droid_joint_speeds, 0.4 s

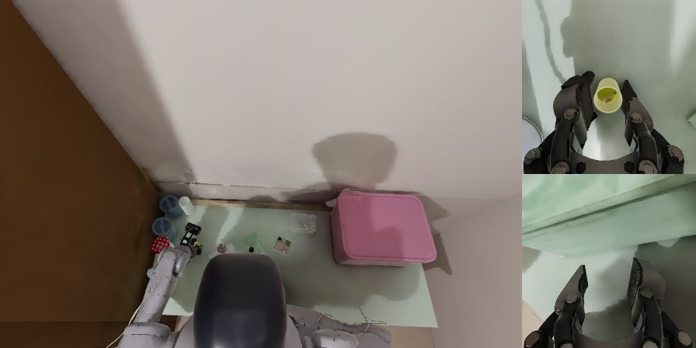R joints -75 -43 11 -119 -30 37 -4, 229 -4 53, 60 57 -57, 41 -82 -39, 48. L joints 90 -67 -82 -104 67 -6 -61, 389 264 21, 45 -15 -88, -31 -95 0, 27. Camera 79 -36 1306, 49 0 -87, 3 -100 2

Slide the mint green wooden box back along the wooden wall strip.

[-0.11, -0.08, 0.06, 0.04, -0.09, 0.00, -0.01, 0.60, 0.28, -0.05, -0.14, -0.20, 0.06, 0.07, 0.03, 0.79]
